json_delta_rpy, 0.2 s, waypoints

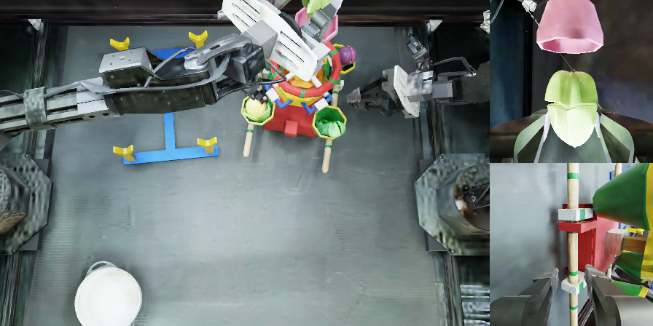R 206 -247 63, 14 80 -58, 11 57 81, 27. L 217 -123 401, 70 -66 -27, 68 73 -2, 41. Camera -151 -21 908, 26 0 -97, 0 -100 0

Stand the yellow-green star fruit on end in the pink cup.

{"right": {"position": {"x": -7.9, "y": -0.8, "z": -9.6}, "rotation": {"roll": -0.4, "pitch": 2.5, "yaw": 0.0}, "grip": 0.44}, "left": {"position": {"x": 1.5, "y": -1.7, "z": -3.0}, "rotation": {"roll": 0.4, "pitch": -0.4, "yaw": -0.1}, "grip": 0.00}}
